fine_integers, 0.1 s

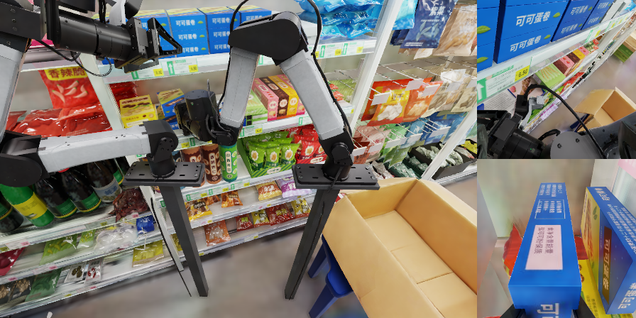R 204 224 89, 79 61 -6, -5 -3 -100, 25. L 86 191 283, 72 -58 -39, -44 -81 39, 89. Camera -426 0 419, 76 4 -65, 4 -100 -2
20356,22356,8914,-15018,7410,-6965,2456,8610,19050,28319,22078,-2705,12457,8881

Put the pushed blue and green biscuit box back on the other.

20057,22781,9245,-14906,7322,-6741,1418,8610,19052,28321,22053,-2695,12474,8861
